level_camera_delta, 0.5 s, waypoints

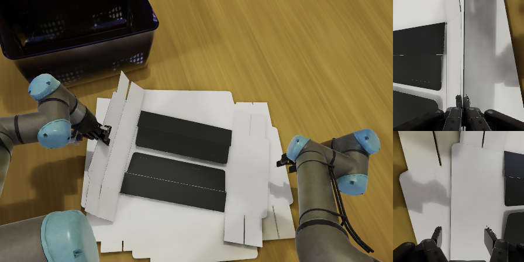R 487 993 386, -42 91 6, -90 -42 11, 62. L -149 1004 445, 43 90 -6, -89 44 13, 3. Camera 1114, 15 88 45, 99 -16 0

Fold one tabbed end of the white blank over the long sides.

R500500500500500500499 L513469499501500506497
